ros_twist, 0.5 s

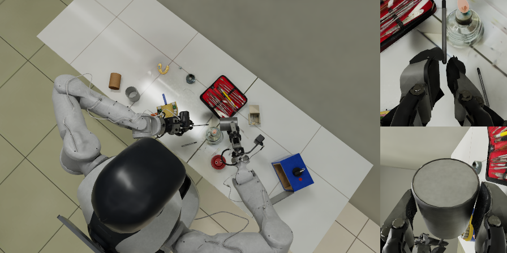R 482 -93 157, 66 75 -3, 10 -13 -99, 64. L 356 56 139, 62 -57 -54, -71 -70 -7, 4. Camera 172 -92 1348, 15 12 -98, 64 -77 0

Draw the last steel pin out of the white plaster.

right_twist: {linear: {x: -0.051, y: -0.220, z: -0.065}, angular: {x: -0.83, y: -0.45, z: -0.62}}
right_gripper: {position: 0.024}
left_twist: {linear: {x: -0.163, y: -0.064, z: -0.154}, angular: {x: 0.17, y: 0.19, z: 0.25}}
left_gripper: {position: 0.000}
